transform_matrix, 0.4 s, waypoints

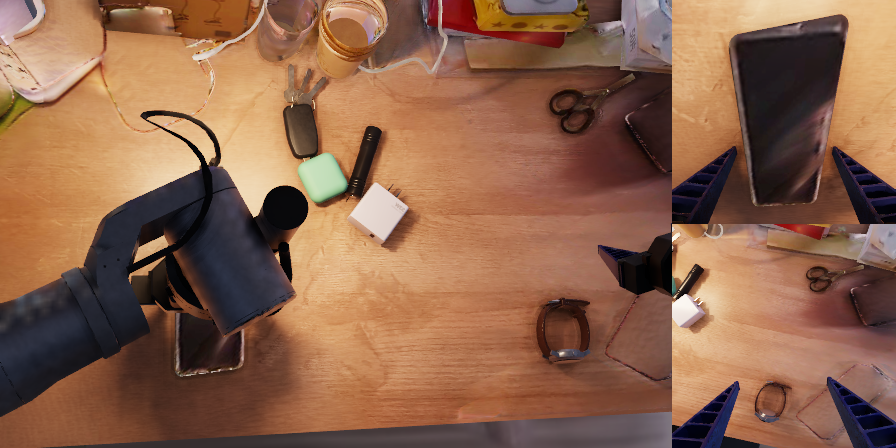R 295 -272 188, 41 11 -91, 26 -97 0, 89. L 260 164 15, 1 0 -100, 0 -100 0, 97. Camera 173 187 871, 19 -19 -96, -4 -98 19
right matrix: 0.878 0.256 0.405 0.295 0.231 -0.967 0.109 -0.272 0.420 -0.002 -0.908 0.188; gripper: 0.089
left matrix: 1.000 -0.002 0.008 0.260 -0.002 -1.000 0.004 0.164 0.008 -0.004 -1.000 0.015; gripper: 0.097

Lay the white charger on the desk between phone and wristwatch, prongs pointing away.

right matrix: 0.953 0.030 0.301 0.309 0.005 -0.997 0.083 -0.209 0.302 -0.078 -0.950 0.156; gripper: 0.084
left matrix: 0.996 -0.047 0.072 0.265 -0.046 -0.999 -0.016 0.183 0.073 0.012 -0.997 0.073; gripper: 0.098
